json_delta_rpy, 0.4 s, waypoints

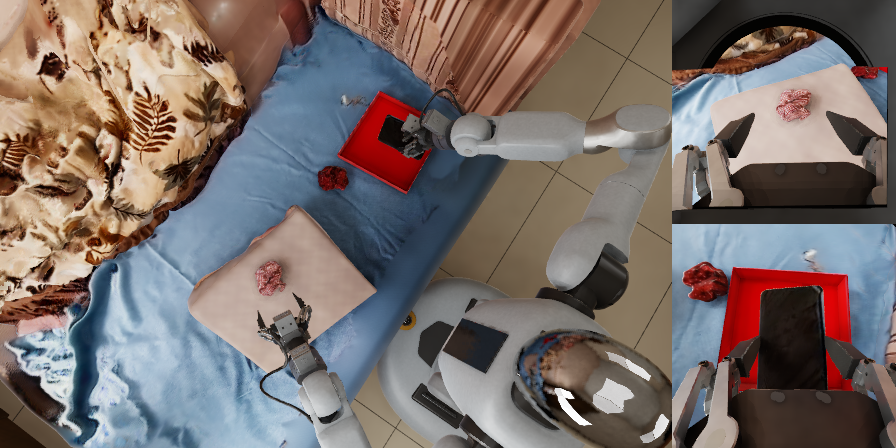R 463 -424 108, 52 0 -86, 12 -99 7, 82. L 486 172 204, 75 -34 -57, -47 -87 -10, 98. Camera 345 104 1517, 10 -14 -99, -83 -56 0

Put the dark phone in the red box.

{"right": {"position": {"x": 21.5, "y": -35.9, "z": -27.6}, "rotation": {"roll": -0.4, "pitch": 0.4, "yaw": -3.6}, "grip": 0.41}, "left": {"position": {"x": 13.8, "y": -10.9, "z": -9.3}, "rotation": {"roll": 2.9, "pitch": 4.7, "yaw": -4.9}}}
